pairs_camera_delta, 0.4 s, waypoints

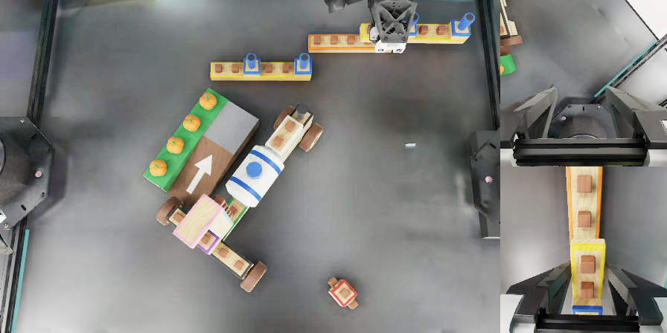R 238 -251 808, 2 24 97, 3 -97 24, 31. L -299 111 484, 19 39 90, -72 68 -14, 49. Camera 774, -4 -25 -97

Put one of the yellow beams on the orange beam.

R: position x=+3 y=+6 z=+6 rotation rx=-0.9 ry=+0.4 rz=-0.2 grip=-31 | L: position x=+0 y=+0 z=-1 rotation rx=-0.4 ry=-0.1 rz=+0.4 grip=+1
